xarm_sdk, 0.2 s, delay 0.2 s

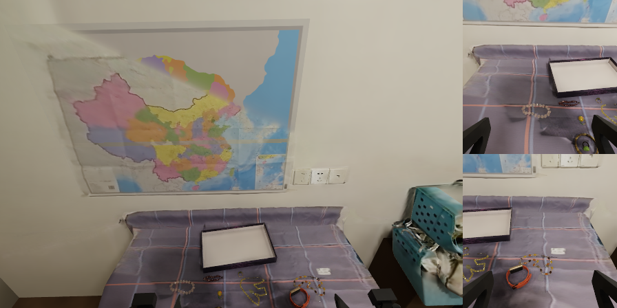R 448 -247 272, 94 1 -33, 1 -100 0, 89. L 453 246 277, 95 0 -32, 0 -100 1, 89. Base. Head 0 31. Camera 148 63 892, 86 -1 -52, -2 -100 -2
right.set_servo_cartesian([448.0, -246.6, 272.3, -179.4, -70.8, 0.1])
right.set_gripper_position(840)
left.set_servo_cartesian([452.6, 246.0, 277.0, 178.6, -71.4, 1.5])
left.set_gripper_position(842)
base.move(0.0, 0.0, 0.0)
head.move(0.0, 31.1)

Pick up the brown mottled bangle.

right.set_servo_cartesian([448.0, -246.6, 272.4, -179.4, -70.8, 0.1])
left.set_servo_cartesian([452.6, 246.0, 276.9, 178.6, -71.3, 1.5])
base.move(19.6, 2.8, 0.0)
